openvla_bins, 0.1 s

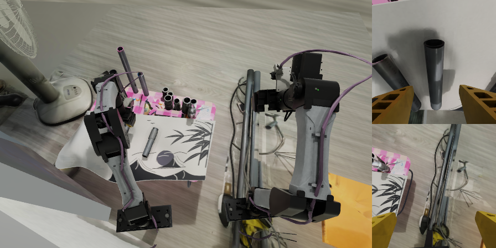R 282 -70 696, 0 -2 100, 100 -5 0, 94. L -280 -1 963, 0 60 80, 98 15 -11, 56. Camera 904, -2 -48 -88

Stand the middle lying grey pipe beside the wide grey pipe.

128 128 128 128 128 128 255 129 135 135 125 128 128 150
